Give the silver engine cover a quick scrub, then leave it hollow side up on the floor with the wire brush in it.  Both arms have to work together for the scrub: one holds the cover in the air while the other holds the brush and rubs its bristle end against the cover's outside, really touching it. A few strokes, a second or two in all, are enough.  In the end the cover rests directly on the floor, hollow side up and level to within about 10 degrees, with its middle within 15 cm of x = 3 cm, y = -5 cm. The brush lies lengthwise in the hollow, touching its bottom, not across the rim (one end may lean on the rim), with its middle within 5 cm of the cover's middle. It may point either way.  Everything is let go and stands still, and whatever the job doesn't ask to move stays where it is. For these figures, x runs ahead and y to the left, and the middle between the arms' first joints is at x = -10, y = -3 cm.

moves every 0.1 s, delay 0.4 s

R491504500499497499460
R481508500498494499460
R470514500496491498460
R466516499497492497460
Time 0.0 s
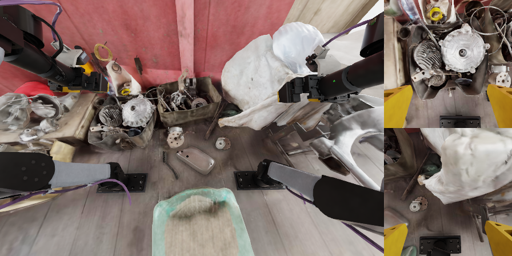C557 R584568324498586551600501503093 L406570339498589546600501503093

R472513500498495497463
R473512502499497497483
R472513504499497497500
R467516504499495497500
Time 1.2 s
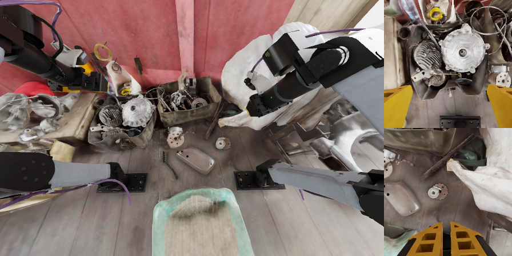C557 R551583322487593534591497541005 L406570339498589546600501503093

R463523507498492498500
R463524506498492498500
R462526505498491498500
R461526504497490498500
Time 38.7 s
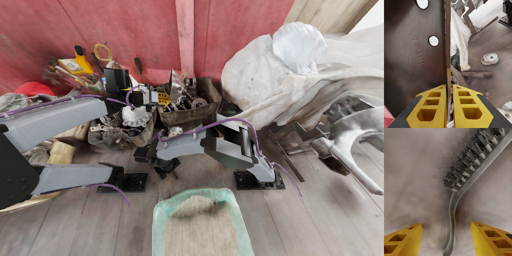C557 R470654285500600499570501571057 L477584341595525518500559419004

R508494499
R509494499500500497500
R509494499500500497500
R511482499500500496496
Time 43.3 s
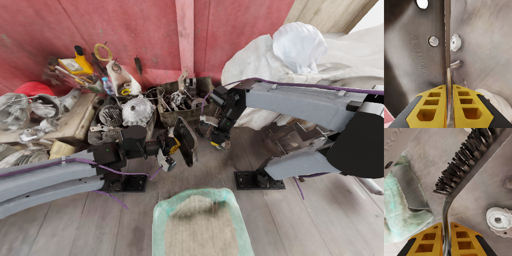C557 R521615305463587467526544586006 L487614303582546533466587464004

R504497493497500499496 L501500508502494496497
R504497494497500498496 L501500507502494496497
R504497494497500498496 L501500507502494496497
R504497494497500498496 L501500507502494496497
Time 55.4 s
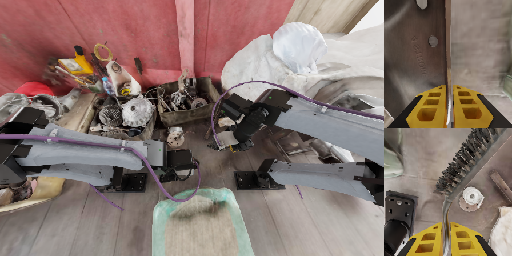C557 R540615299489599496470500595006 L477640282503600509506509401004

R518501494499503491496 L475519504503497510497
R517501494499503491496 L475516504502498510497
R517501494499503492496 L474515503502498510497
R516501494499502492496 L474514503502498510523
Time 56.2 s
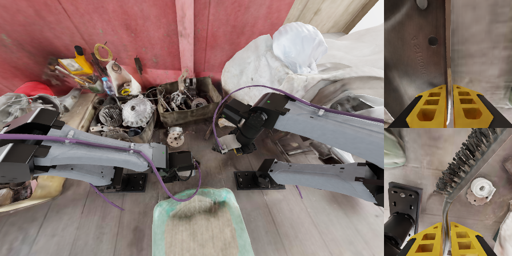C557 R545617297497600495472504596006 L479644282505599509507509401006

R516501494498502491496 L470514503502498512500
R516501494498502492496 L469502503502498512500
R516501495498502492496 L468489503502498513500
R515501495498502492496 L467475505503496511500
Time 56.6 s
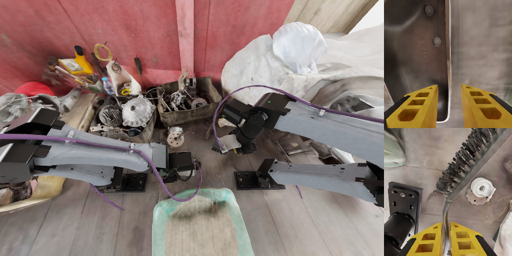C557 R545617297497600495472504596006 L480644282506599509507509401025

R515501495498502492496 L465463506503493510500
R515501495498502492496 L462462507503492511500
R516501495498502492496 L455465508503488513500
R516501495499502492496 L450468509503486513500
R514501495499502493496 L447467510503484513500
R506501496499502493496 L446467513504483512500
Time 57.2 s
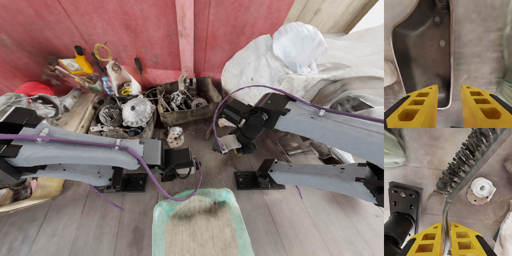C557 R545617297497600495472504596006 L481632283512599510511509401025

R499502495499502493496 L446468515504482512500
R494502495499502493496 L445471516504482512500
R485501497500503493496 L443473517504482512500
R476500500501504494496 L443475518504483511500
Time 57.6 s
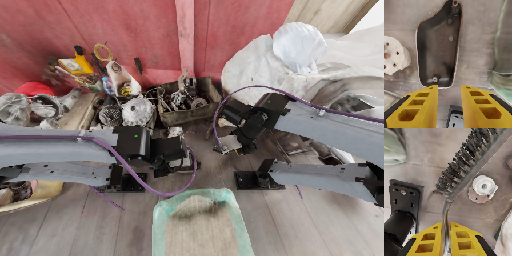C557 R546617297499600495472504596006 L476620285514598511521508403025

R468498503503504496496 L442476519503483511500
R463499505504505497496 L442479520502484511500
R459500505505505498496 L443482520502485511500
R456501506505505498496 L443485518501487511500
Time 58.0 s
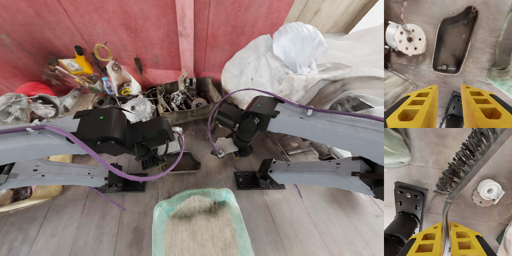C557 R543619294505600492470509595006 L469608290516597516537509408025

R456503505505505498496 L444488517500489511500
R456504506505505498496 L446490517499490509500
R456505505505504498496 L449492516498491508500
R457507505505504497496 L453495515496492507500
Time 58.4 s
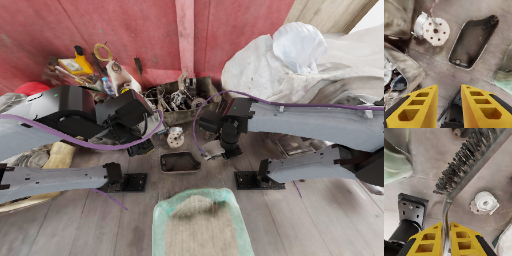C557 R531620293510599492470511595006 L457596300517596524557510419025

R457509504505503497496 L457497514495493505500
R458510504505503497496 L460500514495494504500
R460514504505503497496 L466504512493496503500
R465516504505503497496 L473507510493498502500
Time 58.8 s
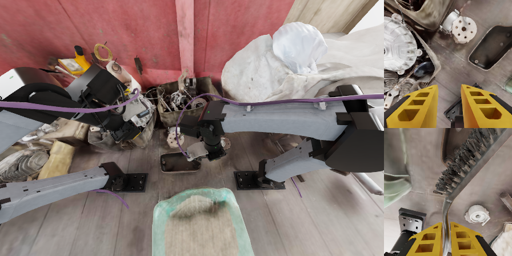C557 R519621292512599493471511595006 L444590310513594531570514430025

R471516504505503497496 L480509509493499501500
R476514505504503498496 L485509507494499501500
R482510505504502499496 L490508505495500501500
R486510506504502499496 L492507503495500501500
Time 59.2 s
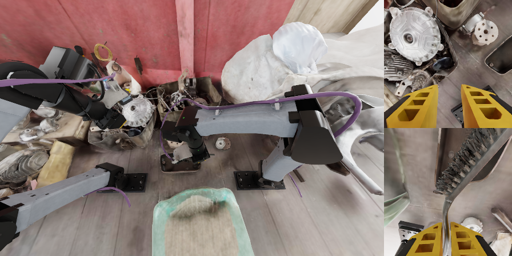C557 R506625292515599494471510595006 L431585317509593537579516441025

R490511505504502499496 L493508502495499501500
R491512505504501498496 L493510502494499501500
R491512505504501498496 L493510501494499501500
R492512505504501498496 L493509501495499501500
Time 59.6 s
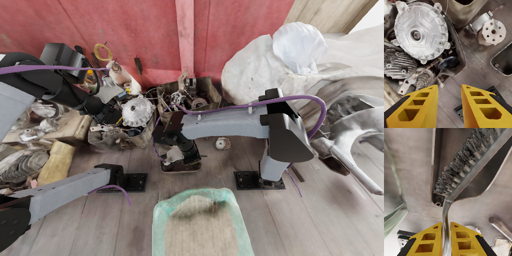C557 R500629291517598495473510596006 L427585321509593535581514443025

R491511505504501499496 L493509501495498501500
R491511505504501499496 L493510500495498501500
R492509505504501499496 L494510499494499501500
R494507505504501499496 L495510498494499501500
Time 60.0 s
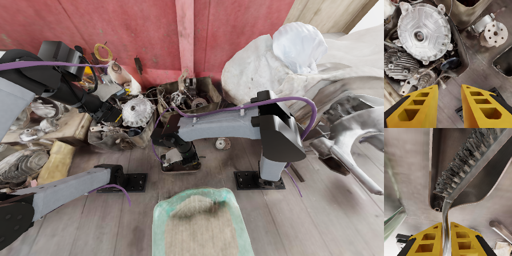C557 R499632291518598495473510596006 L425585323509593535582513444025

R495504506504501499496 L497510497494500501500
R495503505504501499496 L497510496494500501500
R496503505503501499496 L497510496494500501500
R496503505503501499496 L497510496494500501500
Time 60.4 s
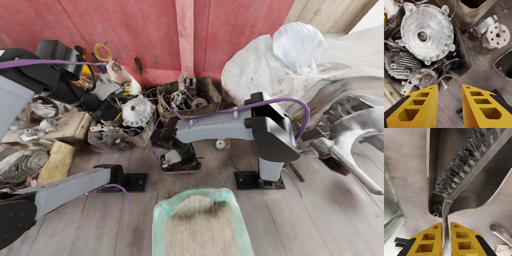C557 R498634291519598495473510596006 L424585324509593536583513446025

R496503505503501499496 L497510496494500501500
R496503505503501499496 L496510496494500502500
R496503505503501499496 L496510496494499502500
R497503505503501499496 L496510496494499502500
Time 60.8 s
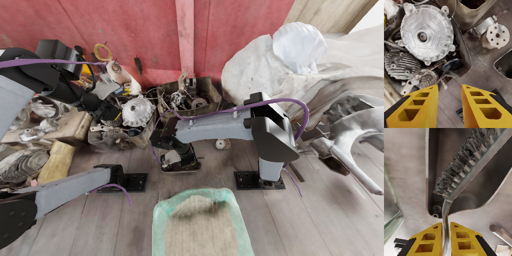C557 R497635291518598495473510596006 L424585324509593536583513445025

R498502503 L496511496494499502500
R499501502 L496511496494499502500
L496511496494499502500
L496511496494499502500
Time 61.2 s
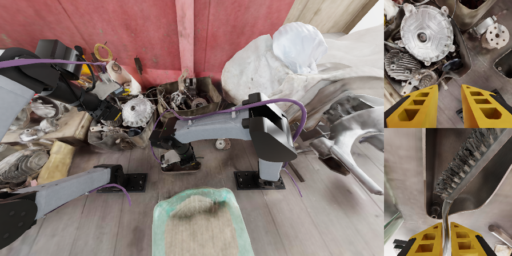C557 R497635292519598496474508596006 L424585324510593536583513445025

L496511496494499502500
L496510495494499502500
L496509495494499502500
L497508494495499501500
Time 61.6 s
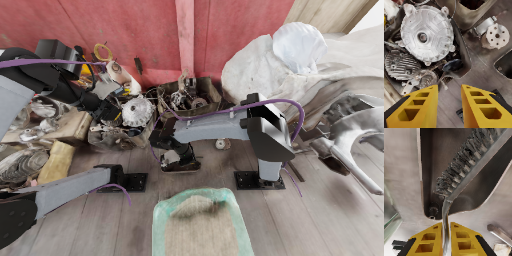C557 R496635292519598498474507596006 L424585324510593536583513445025

L496507494496499501500
L497507494496499502500
L497507494496500501500
L498507493496500501500
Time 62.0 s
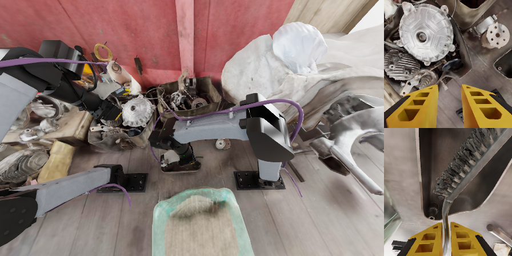C557 R496636293519598498474507596006 L424586325510593535583512445025

L498507493496500501500
L498507493496500501500
L498507493496500501500
L498507493496500501500
R501503500 L498507493496500501500
R501505501500499500496 L498507493496500501500
R502508502 L499507493496500501500
R503509502 L499506494496500501500
R505511502500498498496 L499504495497500501500
R508513501499497497496 L499503495
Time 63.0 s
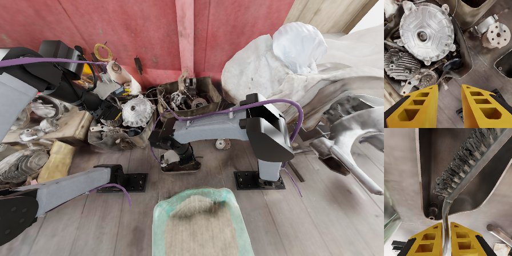C557 R496636293519598498474507596006 L424586325509593535583512445025

R510515501499497496496 L499503495
R511514501499497497496 L499503495
R510513501499497497496 L499503495
R510513501499497497496 L499503495
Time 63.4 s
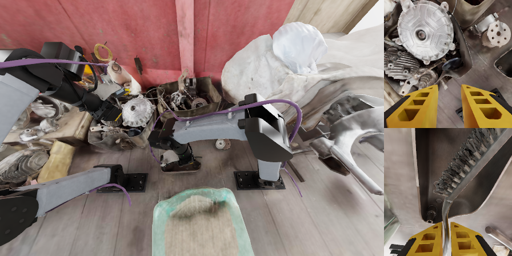C557 R495637293518598499474506596006 L424587324509594534583512445025

R509514502499497497496 L499503495
R510515502499497497496 L499503496
R509515502499497498496 L500502498
R508513501499497498496
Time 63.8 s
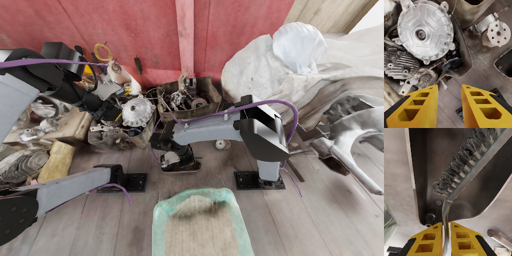C557 R496639293519598499474506596006 L424587324509594534583512445025

R508513501499498498496
R508514501499498498496
R510515501498498498496
R510515501498498498496
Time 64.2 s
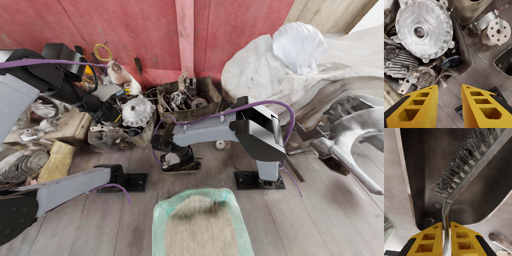C557 R496642293520598499473506596006 L423587324509594532583511445025

R509514501499498498496
R508514500499497498496
R508515500498498498496
R509515500498498498496
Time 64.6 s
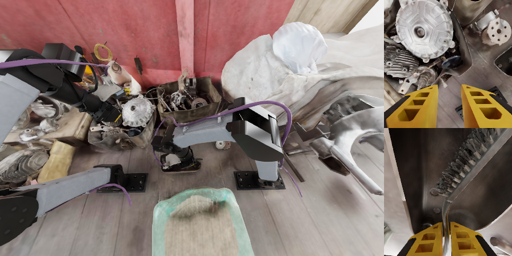C557 R496645293520598499473506596006 L423587324508594532583511445025

R509515500498498498496
R500500500500500500496
hold
hold
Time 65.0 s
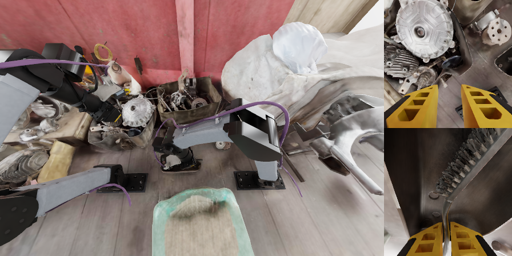C557 R496647293520598499473506596006 L423587324508594532583511445025

hold
R501501501500500500514
R501501501500500500514
R501501501500500500512
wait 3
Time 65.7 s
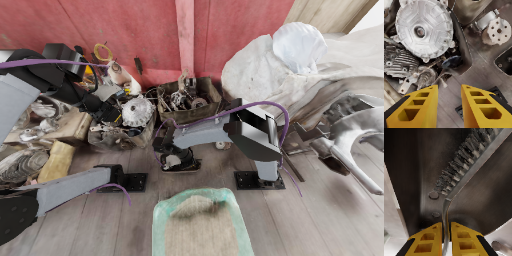C557 R496647293520598499473506596013 L423587324508594532583511445025

R502492500
R502483500
R504467500499500503500
R507451500498500507500
R515437499496500512500
R521429498494500516500
R531437496492500515500
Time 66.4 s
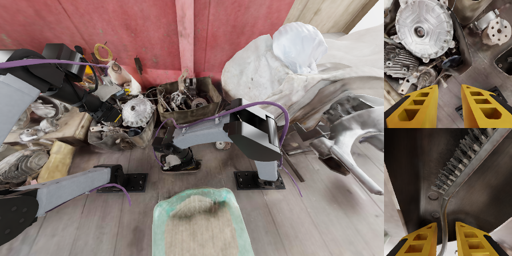C557 R496646293519598499473506596019 L423587324508594532583511445025

R536450492490499512500
R534467489490498508500
R529477488490497506500
R520487488492496504500
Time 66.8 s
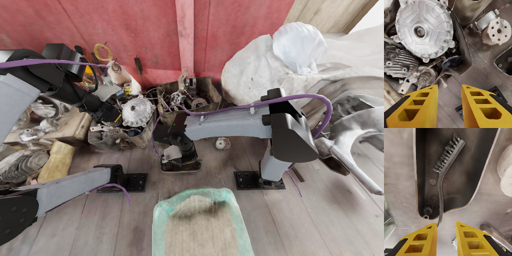C557 R497626296500600501474499597019 L423587324508594532583511445025

R514492488493496502500
R510495489494497501500
R509495490495497501500
R509496490495498501500
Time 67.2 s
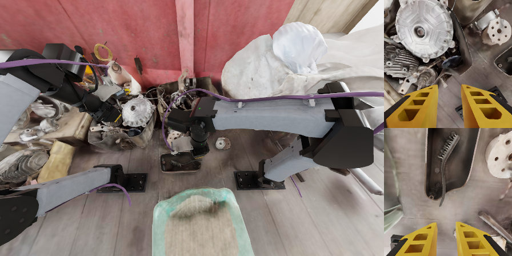C557 R504618296492600497475501597019 L423587324508594532583511445025

R509496490495498501500
R508495490495498501500
R508494491495498501500
R508494491495498501500
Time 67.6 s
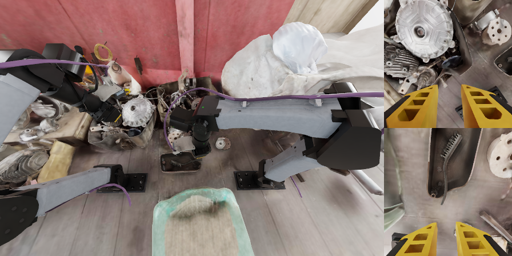C557 R504618296492600496474502597019 L423587324508594532583511445025

R508494491495498501500
R508494491495498501500
R508494491495498501500
R507495493496498501500
R505497495
R503499497
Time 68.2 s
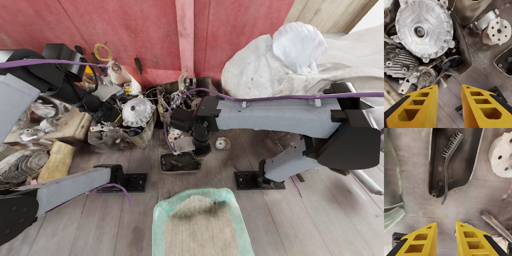C557 R505618295492600495474503597019 L423587324508594532583511445025

R502501498
R501500499
R501500499
hold
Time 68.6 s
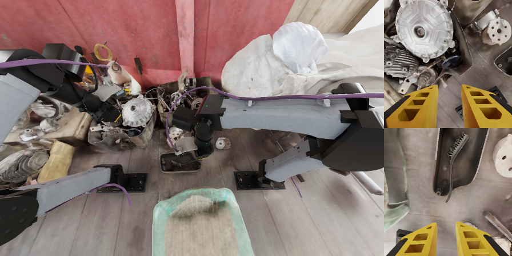C557 R506617294491599492472505596019 L423587324508594532583511445025

hold
hold
hold
hold
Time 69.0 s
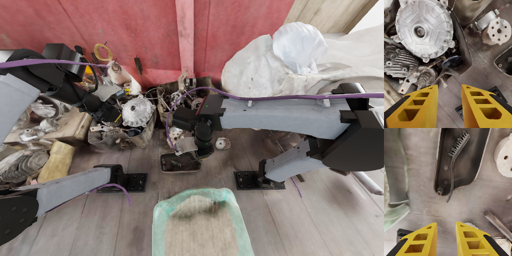C557 R506617293491599491472506596019 L423587324508594532583511445025

hold
hold
hold
hold
